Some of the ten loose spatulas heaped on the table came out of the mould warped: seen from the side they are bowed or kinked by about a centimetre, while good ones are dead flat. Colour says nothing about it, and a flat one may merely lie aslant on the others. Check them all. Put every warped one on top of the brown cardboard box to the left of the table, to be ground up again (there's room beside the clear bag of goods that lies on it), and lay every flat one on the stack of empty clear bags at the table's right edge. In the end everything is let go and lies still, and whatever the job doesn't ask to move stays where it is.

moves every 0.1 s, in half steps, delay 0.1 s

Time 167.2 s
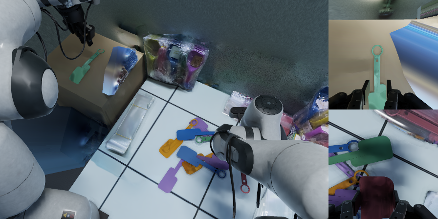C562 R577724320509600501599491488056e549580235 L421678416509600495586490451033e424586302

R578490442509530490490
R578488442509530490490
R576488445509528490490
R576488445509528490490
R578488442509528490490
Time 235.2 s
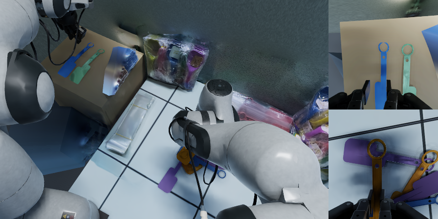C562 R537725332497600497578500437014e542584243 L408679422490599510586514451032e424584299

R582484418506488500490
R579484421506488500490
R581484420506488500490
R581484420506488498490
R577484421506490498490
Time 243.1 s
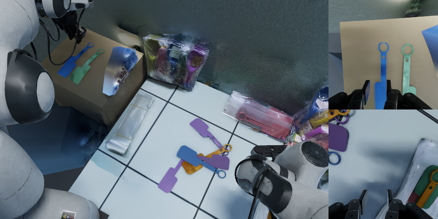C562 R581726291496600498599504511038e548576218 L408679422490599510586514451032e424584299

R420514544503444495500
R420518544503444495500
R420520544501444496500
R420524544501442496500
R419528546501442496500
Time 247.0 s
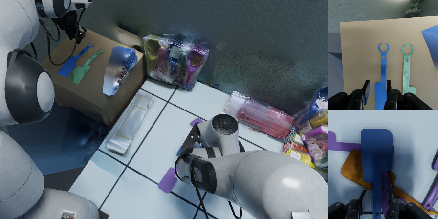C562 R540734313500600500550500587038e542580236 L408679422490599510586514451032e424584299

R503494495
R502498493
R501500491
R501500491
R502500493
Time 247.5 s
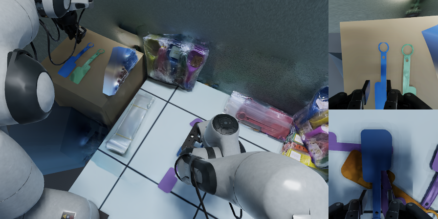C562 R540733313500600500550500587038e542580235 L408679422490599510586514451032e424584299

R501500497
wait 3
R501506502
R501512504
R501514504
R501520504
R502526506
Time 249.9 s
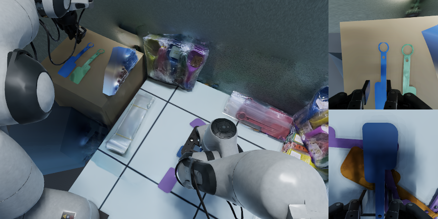C562 R540738311500600499550501587038e542581239 L408679422490599510586514451032e424584299

R499534517
R499536517
R499540515
R499542515
R498546513
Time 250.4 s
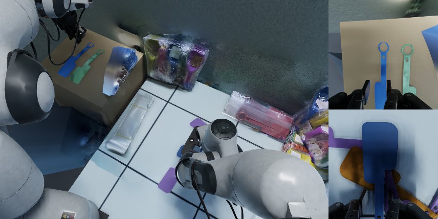C562 R540738311501600500550500587038e542582239 L408679422490599510586514451032e424584299

R498548513
R498552511
R500500500
R500500500500500500500
hold
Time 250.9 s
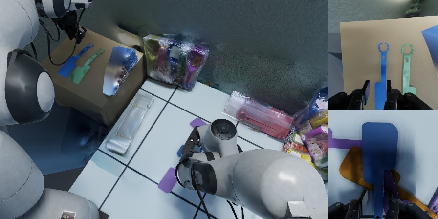C562 R540738312501600501550499587038e542582239 L408679422490599510586514451032e424584299

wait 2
R499498498
R499498498500500500462
R499498498500500500462
R499500498500500500464
R499500498500500500482
R499500498500500500486
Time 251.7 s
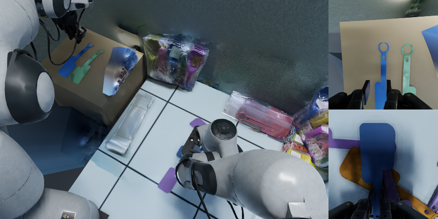C562 R540738312501600501550499587015e542582239 L408679422490599510586514451032e424584299

R499500498500500500486
R499500498500500500486
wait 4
R501490502
R501480502
R500452500
R500428500
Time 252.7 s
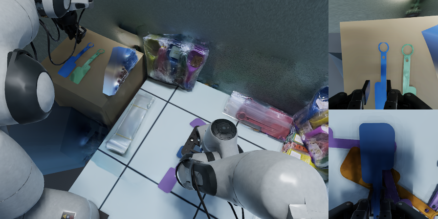C562 R541736312501600501550499587015e542580236 L408679422490599510586514451032e424584299

R498410501
R494400500
R491426499
R491456499
R491484499
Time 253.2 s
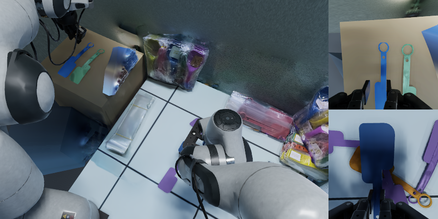C562 R541721312503600501551497586015e541577225 L408679422490599510586514451032e424584299

R491502499497498505490
R492506501
R495504504
R498504507
R503504508
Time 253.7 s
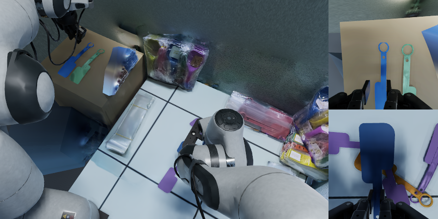C562 R540721311501600500550499587015e540576223 L408679422490599510586514451032e424584299

R503504508
R501504508
R498504507
R498504507
R498502507
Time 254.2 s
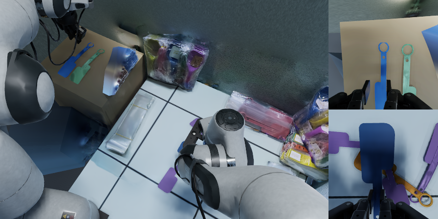C562 R540721311501600500550499587015e540576223 L408679422490599510586514451032e424584299

R500502506
R499500504
hold
hold
hold
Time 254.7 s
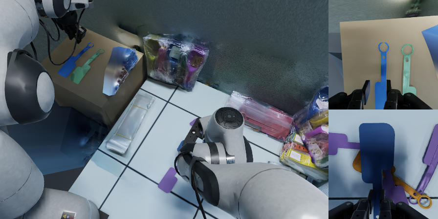C562 R540722312501600500550500587015e541577224 L408679422490599510586514451032e424584299

hold
R520498485500514500490
R540498474500530500490
R559498461500544500490
R570498451500552500490
R574496443500556500490
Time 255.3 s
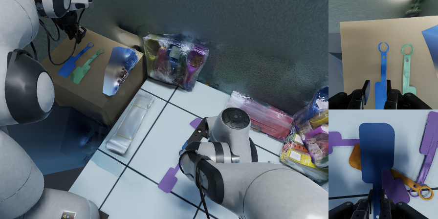C562 R547723310500600498563501577015e542576224 L408679422490599510586514451032e424584299

R571490440502556499490
R568486439502556499490
R566482438504556499490
R565482436504556499490
R565482436504556499490
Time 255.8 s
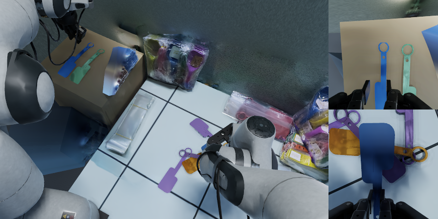C562 R561724302498600497587503549015e544576221 L408679422490599510586514451032e424584299

R563482437502558499490
R561484437502558499490
R561484437502558499490
R559484438502556499490
R559484438502556499490
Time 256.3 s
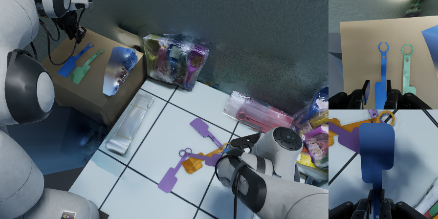C562 R575723293497600496599503516015e546575217 L408679422490599510586514451032e424584299

R559484438502556499490
R557484438502556499490
R558486440502556499490
R556486441502556499490
R554486442502556499490
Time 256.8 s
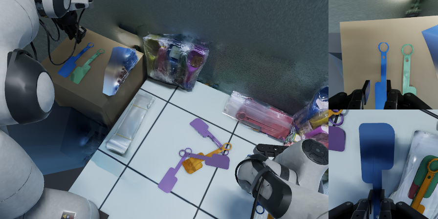C562 R588723285496600496598504483015e547575215 L408679422490599510586514451032e424584299

R559488438502552499490
R563488437502546499490
R544488449502532499490
R536502456501520497490
R526512466503510497490
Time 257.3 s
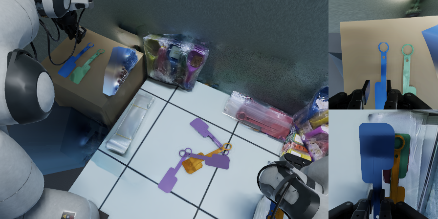C562 R599723277494600497592504461015e549575214 L408679422490599510586514451032e424584299

R523522469503506497490
R524528471
R523530475
R517532482
R511532488
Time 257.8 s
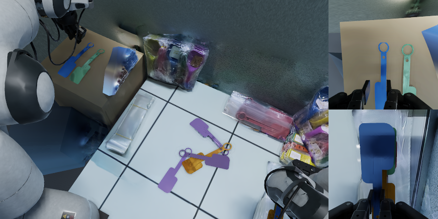C562 R603727273494600497591504459015e552576215 L408679422490599510586514451032e424584299

R506530492
R504530494
R504528494
R504526494
R503520495
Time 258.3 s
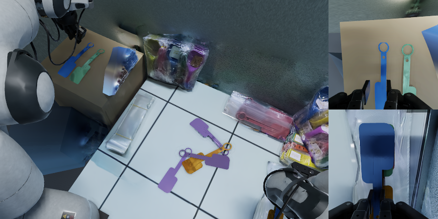C562 R603730273494600497591504459015e554576218 L408679422490599510586514451032e424584299

R503514495
R503508497
R503506497
R503504497
R501504496
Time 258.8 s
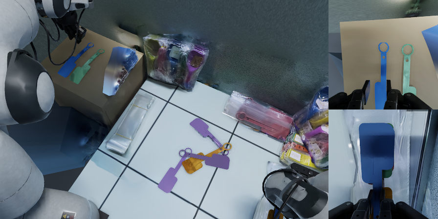C562 R604731273495600498591504459015e555577220 L408679422490599510586514451032e424584299

R496504495
R495504497
R494502500
R495500504
R497498503
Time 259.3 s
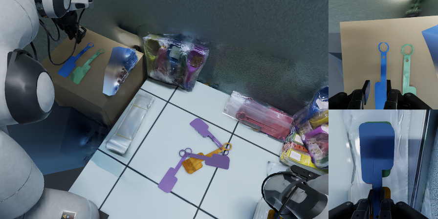C562 R604732272496600498591503460015e555577220 L408679422490599510586514451032e424584299

R499498503
hold
hold
hold
R501498502500500500519
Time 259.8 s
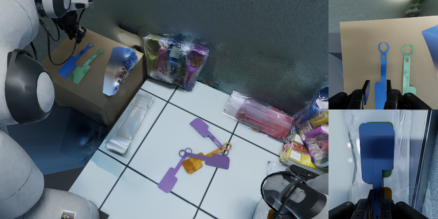C562 R603732272496600498592503460015e555577220 L408679422490599510586514451032e424584299

R501498502500500500519
R501498502500500500519
R501498502500500500508
hold
hold
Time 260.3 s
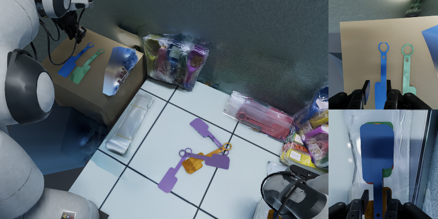C562 R603732272496600498592503460034e554576219 L408679422490599510586514451032e424584299

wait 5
R494470506
R488444508
R463438523498512501505
R440438535498526501505
R444454527497524499505
R434476531497530497500
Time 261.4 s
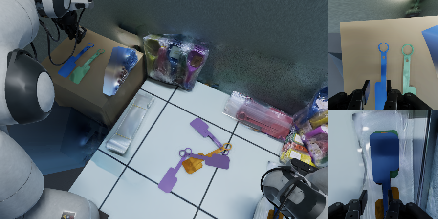C562 R599725279495600500588504453039e551575215 L408679422490599510586514451032e424584299

R429494528495538497500
R442502515496532499500
R435506520497534499500
R431508527497540499500
R446508520499534498500
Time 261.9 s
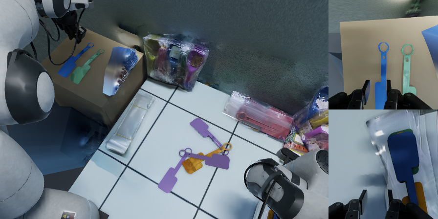C562 R588724285496600499576502435039e547575215 L408679422490599510586514451032e424584299

R440510529499536498500
R435514532499542498500
R449516524499534498500
R441520531499538498500
R436524536499542498500
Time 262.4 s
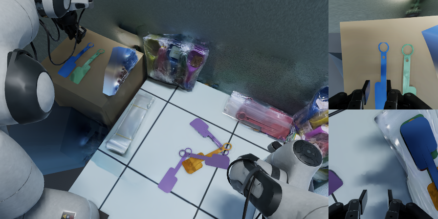C562 R576724292497600500558502419039e545575217 L408679422490599510586514451032e424584299

R450524527499534498500
R442526534497536499500
R438526542498542501500
R453522535498534501500
R445522544498536501500
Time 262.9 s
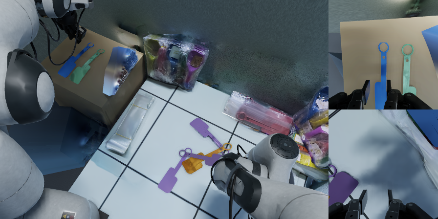C562 R566726298498600501539501408039e544576220 L408679422490599510586514451032e424584299

R441524550498542501500
R453522541498534501500
R445524548497536499500
R439526552497540499500
R455524541497532499500
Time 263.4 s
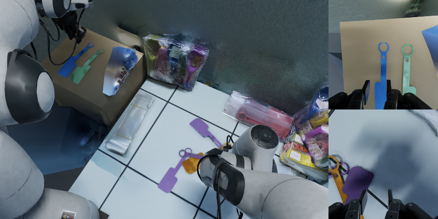C562 R556727305498600501518501402039e544577224 L408679422490599510586514451032e424584299

R448526545497534499500
R446526548499538496500
R457524542499532496500
R455526541499530496500
R458528537497526499500
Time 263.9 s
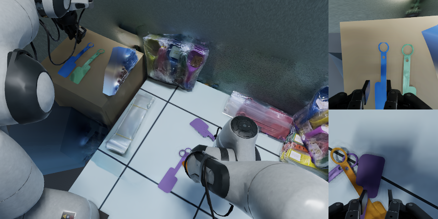C562 R547729312499600501497501400039e543578230 L408679422490599510586514451032e424584299

R463526536497526499500
R467526534497522499500
R477524527499516496500
R482522521499512496500
R485522518499508496500
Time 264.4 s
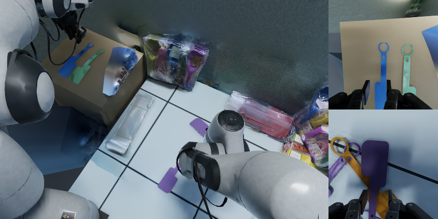C562 R540731316499600501484501401039e543580235 L408679422490599510586514451032e424584299

R487520517499506498500
R487520519499506498500
R487520519499506498500
R487522519499506498500
R491522516
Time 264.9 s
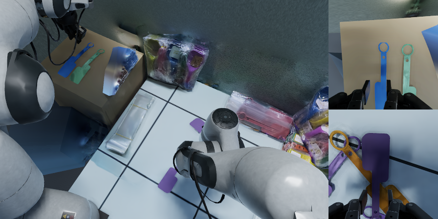C562 R537731318499600501480501402039e543581237 L408679422490599510586514451032e424584299

R496520512
R499518509
R503516508
R503514508
R503514508
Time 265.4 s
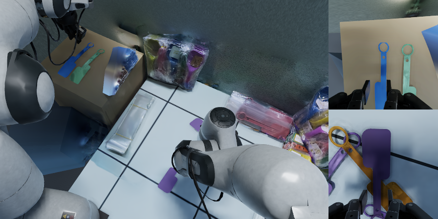C562 R537732319499600501479500402039e543581239 L408679422490599510586514451032e424584299

R502514506
R502510506
R503506503
hold
R504498501
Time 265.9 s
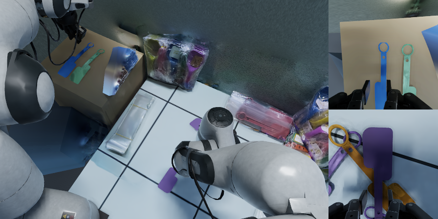C562 R537734320500600500479500402039e543582240 L408679422490599510586514451032e424584299

R504496499
R501496497
R501496497
R501496497
R501496497
R501496497
R501496497
R501496497
R501496497
R501496497
R501496497
R501496497
R501496497
R501496497
R501496497
R501498496
R501498496
R500500494
R500500494
R500500494
R498500494
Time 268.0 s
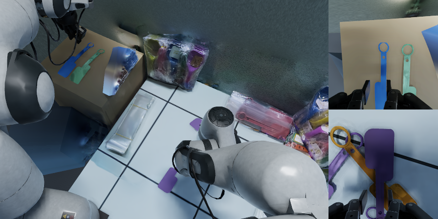C562 R537734320500600501479501402039e543582240 L408679422490599510586514451032e424584299

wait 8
R501506502
R501512504
R501514504
R501520504498498501500
R500524506
R500528506
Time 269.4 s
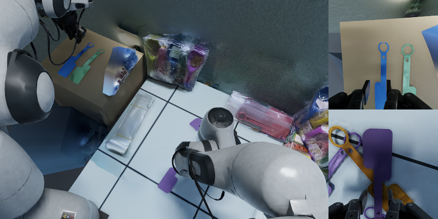C562 R537734319500600500480500402039e543582240 L408679422490599510586514451032e424584299

R500530506
R501532508
R501532508
R501532510
R502532512
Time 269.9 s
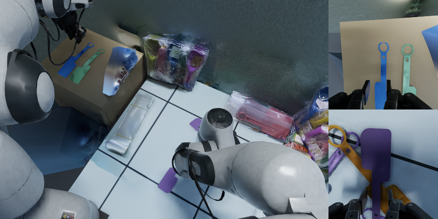C562 R537735318500600499480499402039e543583241 L408679422490599510586514451032e424584299

R501532515
R501534515
R501534516
R503534516
R503534516
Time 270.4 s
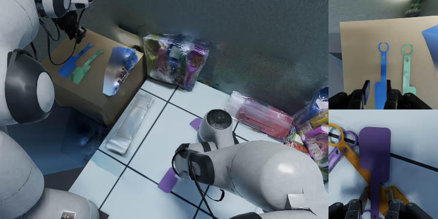C562 R536737318500600499481499402039e543583242 L408679422490599510586514451032e424584299

R503534516
R503534516
R501534516
R501534516
R502534518
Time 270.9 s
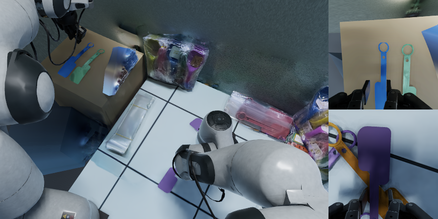C562 R537739318500600499481499402039e544584243 L408679422490599510586514451032e424584299

R502534518
R502536518
R500536519
R499540517
R499542517
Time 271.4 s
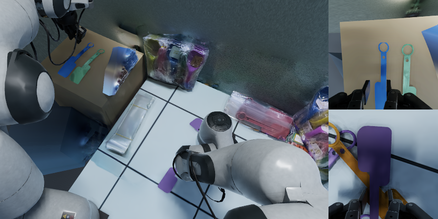C562 R537739318500600500481500402039e544584244 L408679422490599510586514451032e424584299

R499546517
R500500500500500500500
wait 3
R500500500
R500498500
R500498500500500500462
R500498500500500500462
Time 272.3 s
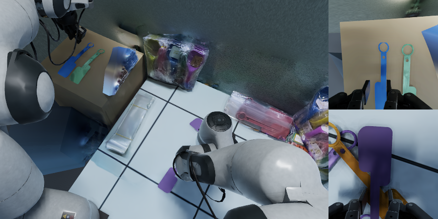C562 R537739318500600500481500402037e544584244 L408679422490599510586514451032e424584299

R499498498500500500464
R499502496498500501481
R499502496498500501486
R499502498498500501486
R499502498498500501486
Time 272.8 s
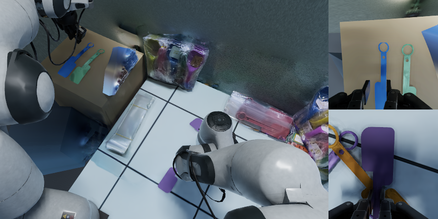C562 R537738318500600500481500402015e544584244 L408679422490599510586514451032e424584299

hold
hold
hold
hold
R498492501
R498482501
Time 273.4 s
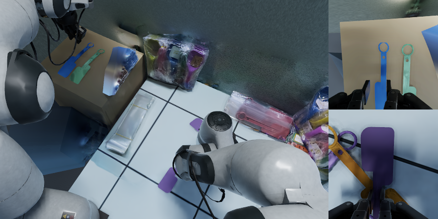C562 R537738318500600499481499402015e543583243 L408679422490599510586514451032e424584299

R499454503
R498426507
R499404509
R497392509
R497418509
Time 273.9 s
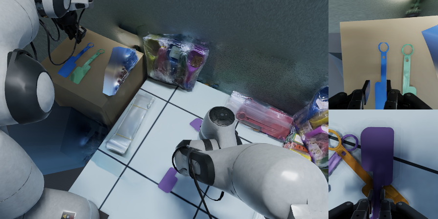C562 R537727317500600498481498402015e542580236 L408679422490599510586514451032e424584299

R498448507
R500478506
R499496504
R499502504
R499500504
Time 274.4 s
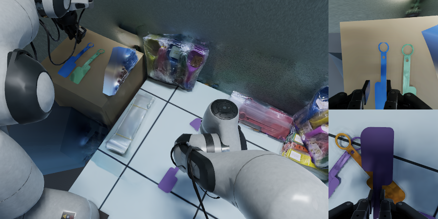C562 R537722317500600498481498402015e541578230 L408679422490599510586514451032e424584299

R500500506
R500500506
R503500508
R504500507
R504500507
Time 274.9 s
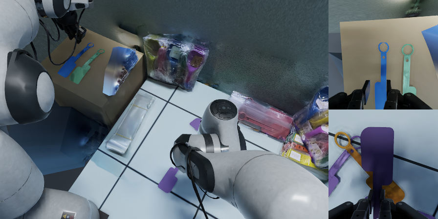C562 R537722318500600499481499402015e541578230 L408679422490599510586514451032e424584299

R502500506
hold
hold
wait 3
R521502487500486500490 L523500482500504500506
R541502471499470498490 L547500465497506499506
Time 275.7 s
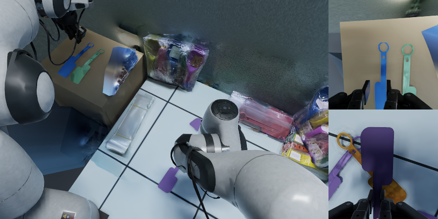C562 R537722318500600499482500402015e541578230 L408679422490599510586514451033e424583298

R541502471499474498490 L545498466499506498506
R548498467499472498490 L558492453500506500500
R549492464501470497490 L565488442500506500500
R553488463501468497490 L571486436
R556486458501466497490 L579486429502506499500
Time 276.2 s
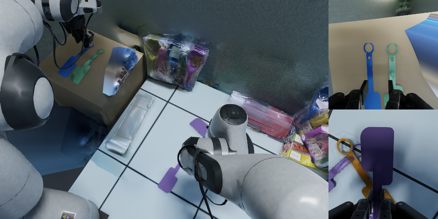C562 R546724313501600498504498400015e542578228 L420680415491599508583512445038e425581293

R557484457501466497490 L581488426502506499500
R556486458501466497490 L578488430502506499500
R556486458501466497490 L578490430501506497500
R555486456501464497490 L578490431501506497500
R553488457501466497490 L574492433502506499500
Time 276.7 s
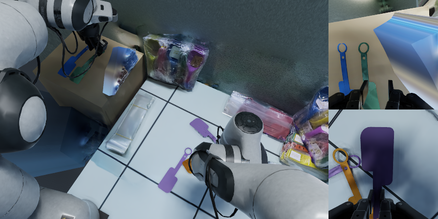C562 R555724307502600498526498403015e543576224 L435680404493599507580510441038e426578285

R553488457501464497490 L576492432502506499500
R556488458501464497490 L578492431502506499500
R554486459501464497490 L575490435502506499500
R556486458501464497490 L574490433502506499500
R557486457501464497490 L574490433501506497500
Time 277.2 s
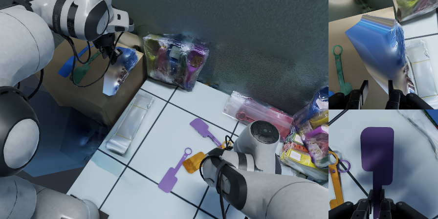C562 R563724301502600498545498411015e544576220 L448679395493600507577509436038e427576278

R556486458501464496490 L573490433
R556488458501464496490 L572496431499504498500
R557488457501462496490 L576500430499504498500
R556488458501464496490 L574504431499506498500
R557488457501464496490 L574514431499506496500
